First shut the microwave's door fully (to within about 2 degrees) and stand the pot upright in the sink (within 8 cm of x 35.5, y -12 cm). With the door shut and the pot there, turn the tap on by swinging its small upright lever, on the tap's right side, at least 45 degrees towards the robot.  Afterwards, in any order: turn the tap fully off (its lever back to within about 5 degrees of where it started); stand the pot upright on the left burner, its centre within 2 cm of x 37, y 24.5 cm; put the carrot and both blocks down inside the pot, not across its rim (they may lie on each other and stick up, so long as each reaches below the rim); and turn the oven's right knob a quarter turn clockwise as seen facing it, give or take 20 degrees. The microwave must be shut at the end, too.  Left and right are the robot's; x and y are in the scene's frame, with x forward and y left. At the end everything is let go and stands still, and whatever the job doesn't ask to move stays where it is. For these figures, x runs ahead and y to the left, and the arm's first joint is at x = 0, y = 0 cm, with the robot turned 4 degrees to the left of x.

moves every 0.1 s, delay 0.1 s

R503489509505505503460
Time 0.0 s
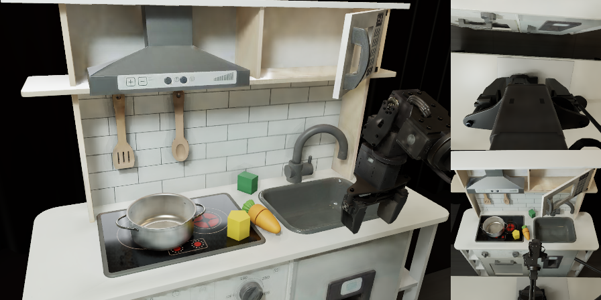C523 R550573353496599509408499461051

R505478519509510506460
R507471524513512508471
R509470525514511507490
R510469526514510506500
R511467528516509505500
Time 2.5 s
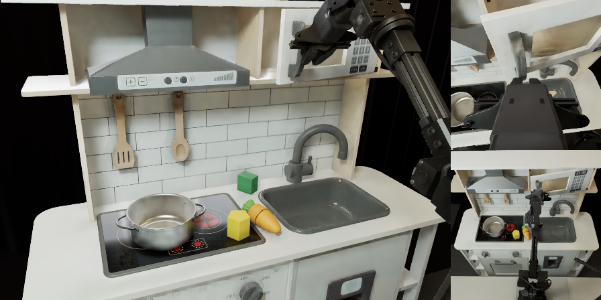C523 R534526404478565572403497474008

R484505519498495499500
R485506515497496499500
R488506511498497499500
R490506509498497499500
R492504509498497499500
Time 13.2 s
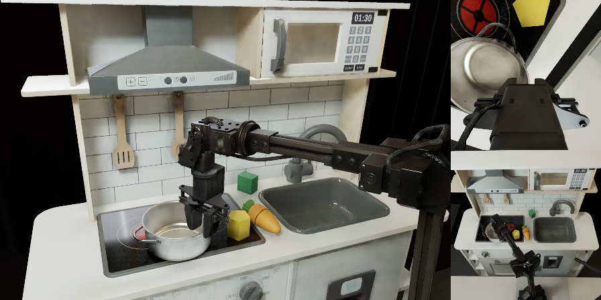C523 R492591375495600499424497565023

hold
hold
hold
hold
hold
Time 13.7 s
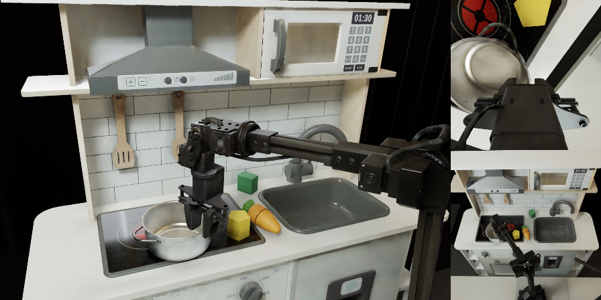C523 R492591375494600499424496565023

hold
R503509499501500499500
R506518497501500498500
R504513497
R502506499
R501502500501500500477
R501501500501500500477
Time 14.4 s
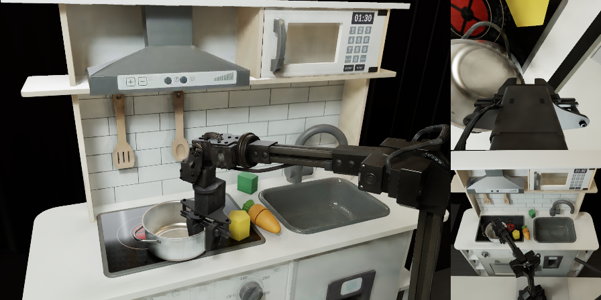C523 R493597374495600499424497565011

R500500500501500500489
R501499499500500499493
R501499499500500499493
R501500500500500499493
R500492500
R500485500
R501473500
R499463501
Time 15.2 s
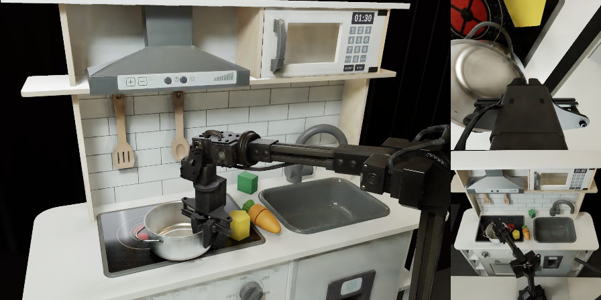C523 R493593374497600498424499565007

R499461501
R499461500501501502493
R499475500
R499489500
R500495499
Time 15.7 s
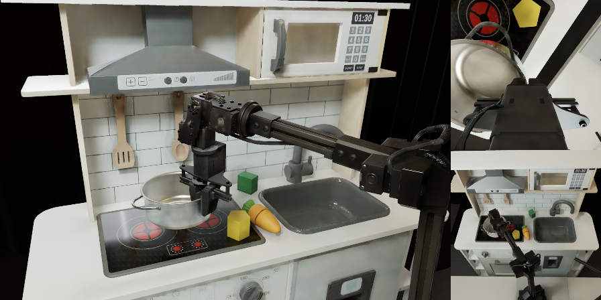C523 R493581374497600499424498565007

R500495499
R500496499
R500497500
R501497500
R500498500
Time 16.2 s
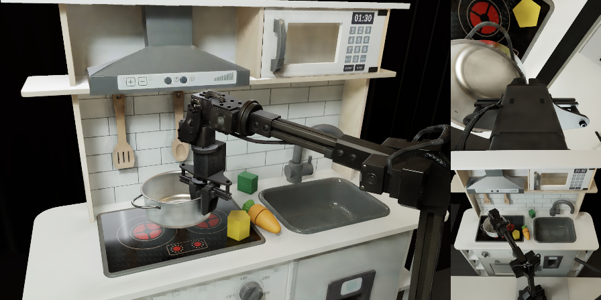C523 R493580374497600499424498565007

hold
hold
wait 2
R513501508500498500493
R526503516499497501493
R529502518499498502493
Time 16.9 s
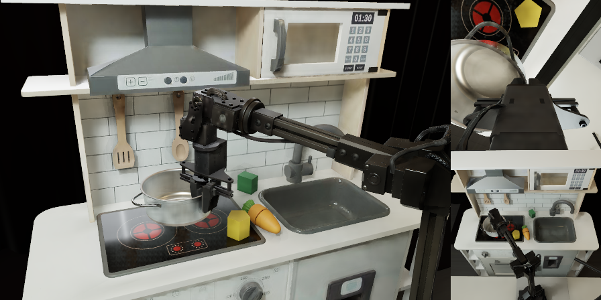C523 R496579375496600499421498561007

R532503521499499501493
R531501520500498502493
R532501522500499502493
R533501522501499502493
R533502521501499502493
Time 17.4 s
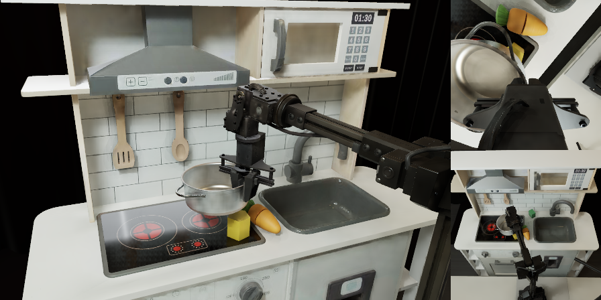C523 R512580385496600497418498558007

R533501521501499502493
R521501514
R520502515501500502493
R524501520501498502493
R529501524501499502493
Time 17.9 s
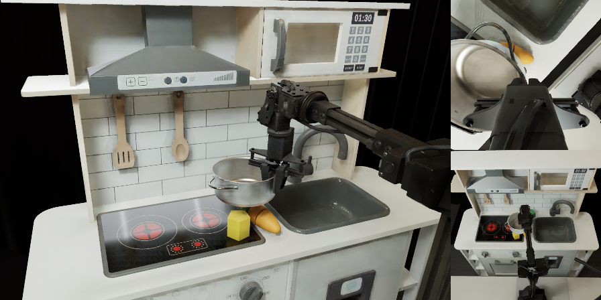C523 R525580392495600497416497554007

R532503524501499502493
R533504522501498501493
R533506522501498501493
R533507523501498501493
R533510523501497501493
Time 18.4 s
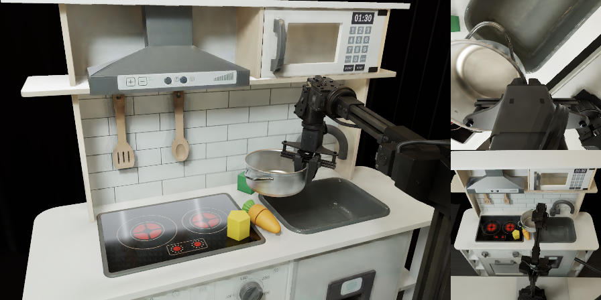C523 R541580402494600499413495549007

R533511522501496502493
R533513522501496502493
R533515522501496501493
R532517521501495501493
R530521519501494501493
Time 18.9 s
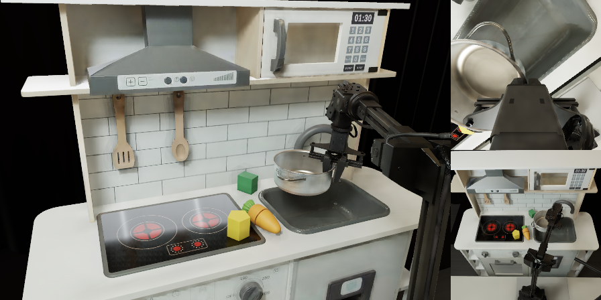C523 R556585411493600499408494539007

R529524518501495501493
R526523516501495501493
R517529509
R508535504500500501493
R503532500
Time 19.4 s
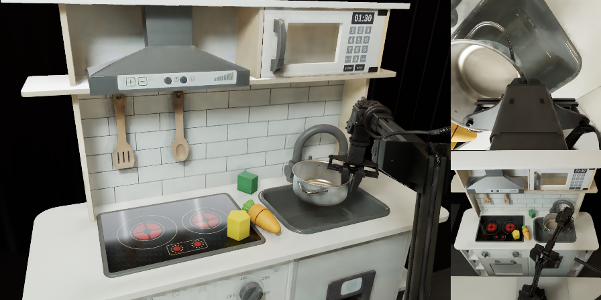C523 R565596417493600501406492533007

R502528500
R502525500
R501521500
R501518500
R501516500
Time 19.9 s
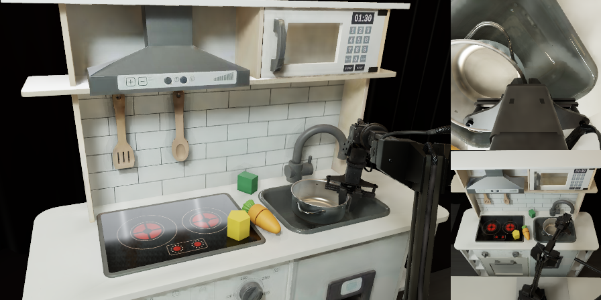C523 R565606418492600501406493533007

R501513500
R501512500
R501512500
R501512500
R501512499
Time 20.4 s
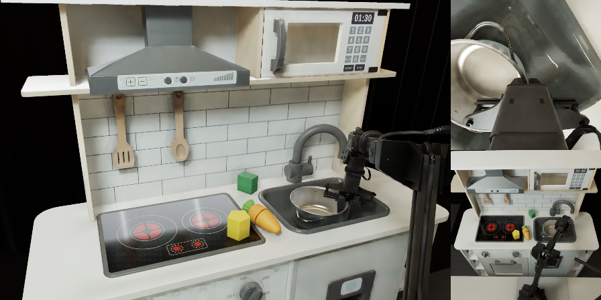C523 R565610418492600500406493533007

R501509499
R502506500499499501514
R502504500500499501513
R502505499500500500510
R501505500
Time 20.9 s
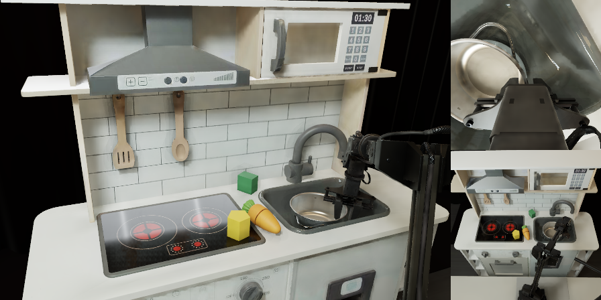C523 R566611417492600500406492532019

R501504500
R501503500
R501503500
R501502499
hold
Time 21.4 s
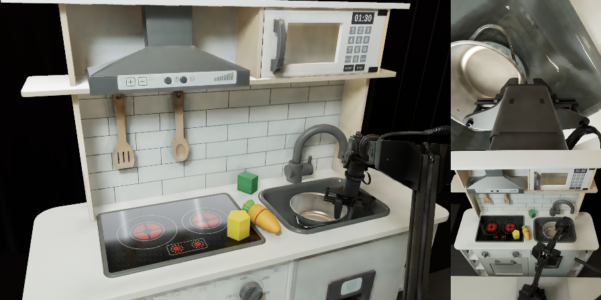C523 R566612418492600501406492532019

hold
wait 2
R500476501500501500500
R502452502501502500500
R498455506508500495500
R494468509514498490500
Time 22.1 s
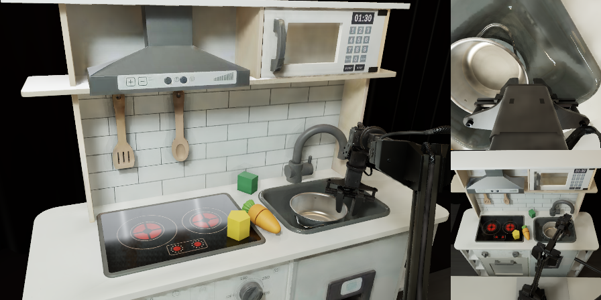C523 R566602418493600501406493533019

R492480510516497489500
R490485512518496490500
R491490510518496491500
R492491510518496492500
R491492510518495493500
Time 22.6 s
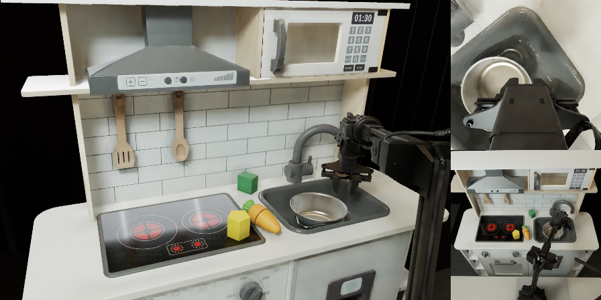C523 R565597425510594532404501528019

R491492510518494494500
R491492510519494495500
R491492510519493496500
R491492510518492497500
R491492510518492497500
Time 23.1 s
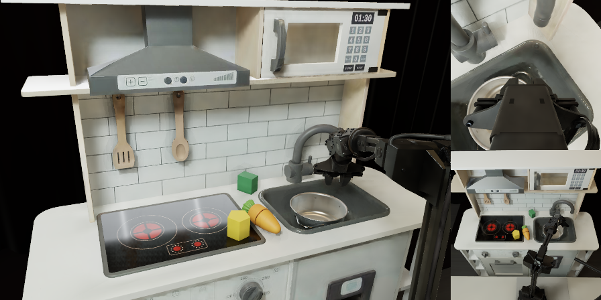C523 R562595432512577562401502517019

R494491510519492498500
R497492510518492499500
R497495511517492500500
R494500512516490501500
R494500512514489502500
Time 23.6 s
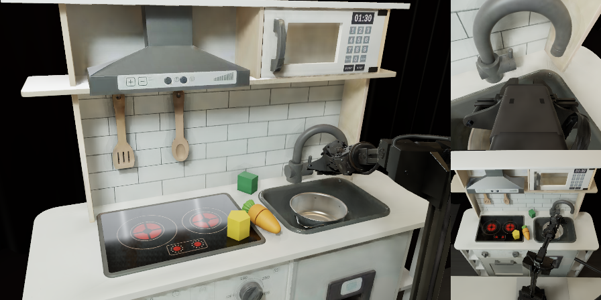C523 R558591438500551586400501499019

R495498512514489503500
R495496513514489504500
R496494514514489504500
R498496511510491503500
R499499508506493502500
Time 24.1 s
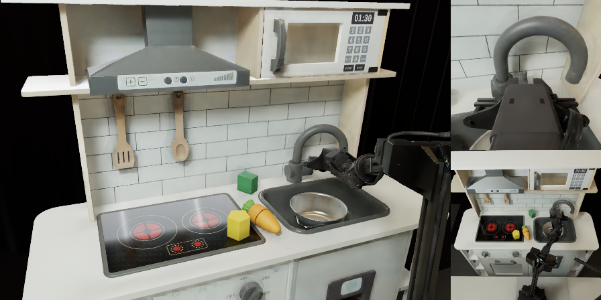C523 R555590444480529594402498479019

R498496508506493502500
R497496508506493502500
R499498505504496502500
R501499502
R501498501
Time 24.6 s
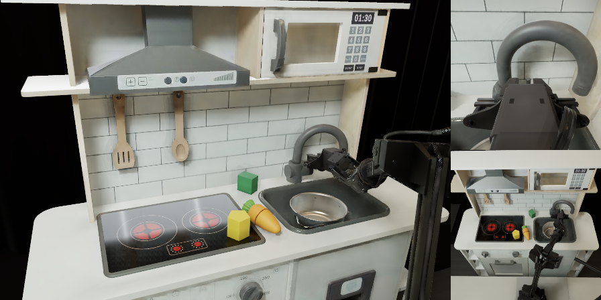C523 R554589447471521593404498470019

R500498501
R500498501
R500498501
R500497501
hold
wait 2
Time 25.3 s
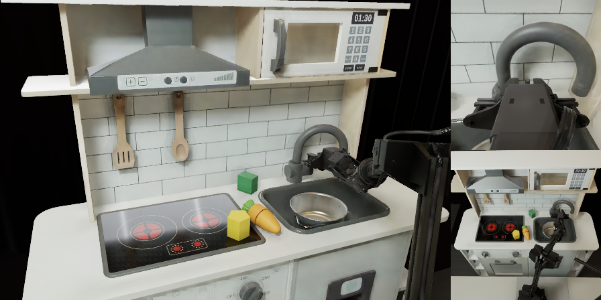C523 R554588447471521593404498470019

hold
R495502506499500499500
R491505512
R491507517498500500500
R493509518497500500500
R495506513
R496506506
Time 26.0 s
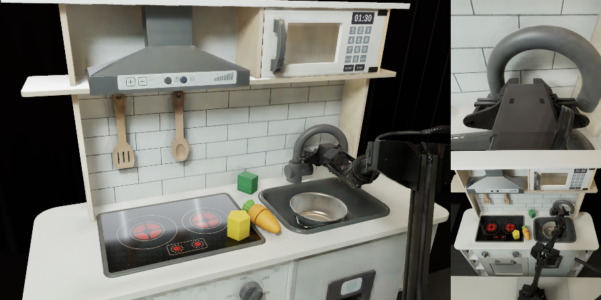C523 R553589454471520594404497471019

R497504502498501499489
R497502500499501499489
R497502500499500499494
R499502500
R498502500
